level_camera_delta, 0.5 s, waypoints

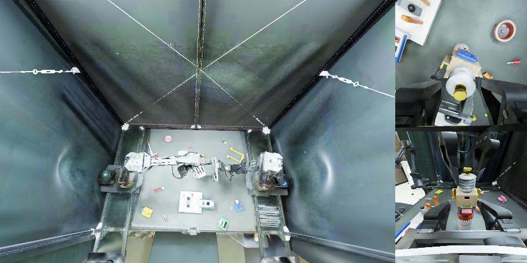R 63 1087 236, -100 -1 -6, -6 1 100, 63. L 35 1032 240, 1 100 2, -43 -1 90, 41. Camera 1252, 3 90 43, 100 -3 0

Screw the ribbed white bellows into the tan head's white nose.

R557477489502488501489 L492500501500500496488
